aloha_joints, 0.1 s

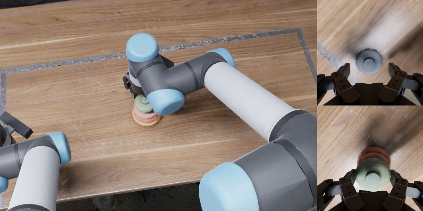R joints -164 -66 99 -124 -90 60, 542 47 89, 0 0 -100, -69 -72 0, 63. L joints -172 -79 126 -137 -90 51, 428 443 48, -1 0 -100, -69 -73 0, 73. Camera 22 92 1146, 43 -7 -90, -16 -99 0
[-3.002, -1.371, 2.192, -2.388, -1.570, 0.892, 0.86, -2.857, -1.143, 1.734, -2.167, -1.571, 1.047, 0.74]

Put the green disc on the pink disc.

[-3.002, -1.371, 2.192, -2.388, -1.570, 0.892, 0.86, -2.857, -1.140, 1.734, -2.168, -1.571, 1.046, 0.27]
